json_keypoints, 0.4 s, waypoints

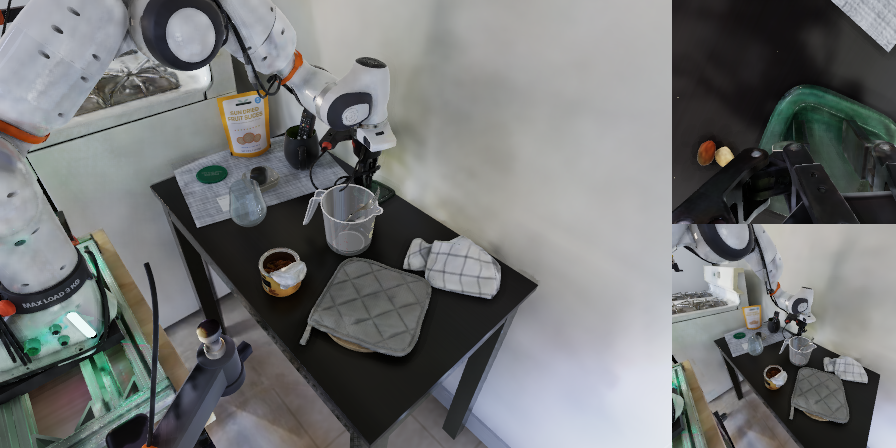R 721 -3 16, 3 3 -100, 88 48 4, 25. Camera 86 -670 691, 47 59 -66, 78 -63 -1
{"arm": {"points": [717.1, -6.6, 135.8, 701.4, -13.6, 14.9, 740.7, 7.8, 16.9]}}

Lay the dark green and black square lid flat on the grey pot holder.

{"arm": {"points": [688.6, 15.7, 138.7, 669.2, 4.4, 18.7, 707.8, 27.0, 18.7]}}
